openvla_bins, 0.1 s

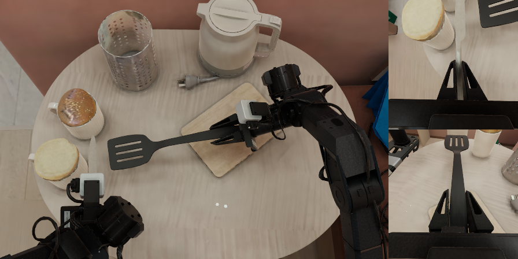R 52 10 956, -92 28 28, -18 -93 33, 25. L -211 148 890, -22 -33 92, 97 2 24, 11. Camera 1004, 0 -34 -94

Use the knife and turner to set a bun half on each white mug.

136 138 130 127 128 124 0 134 125 136 130 133 126 0
